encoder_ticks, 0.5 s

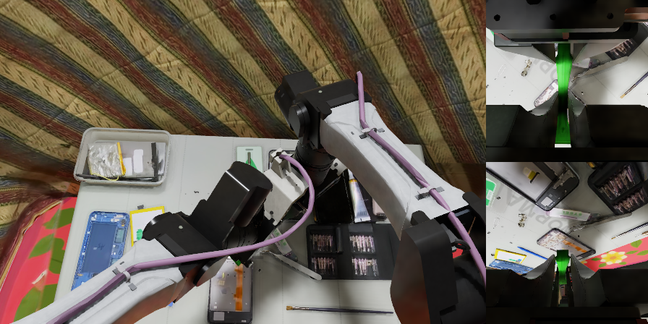R joints 23 116 96 -73 -7 68, 308 -38 93, -11 10 -99, -71 -71 1, 21. L joints -39 83 49 -17 4 5, 270 2 90, 45 -46 -77, -71 -70 0, 11. Camera 38 22 784, 46 1 -89, 4 -100 1
2311,3373,3137,1215,1963,2820,21,1607,2987,2608,1857,2099,2105,11

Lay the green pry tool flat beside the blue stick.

2309,3376,3148,1207,1968,2819,35,1604,2984,2606,1858,2091,2097,0
